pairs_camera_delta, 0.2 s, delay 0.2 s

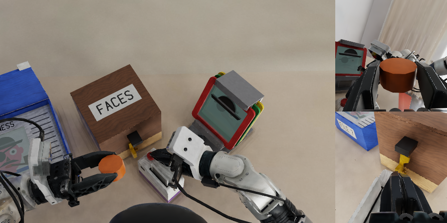R -23 85 807, -83 -10 54, 37 -82 43, 0. L -94 89 673, 94 -33 -12, 14 66 -74, 40. Camera 859, 1 -45 -89

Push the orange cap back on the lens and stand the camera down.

R: position x=-1 y=-2 z=-3 rotation rx=+0.7 ry=-0.4 rz=+0.0 | L: position x=+0 y=+0 z=+0 rotation rx=+0.0 ry=+0.0 rz=-0.1 grip=-40
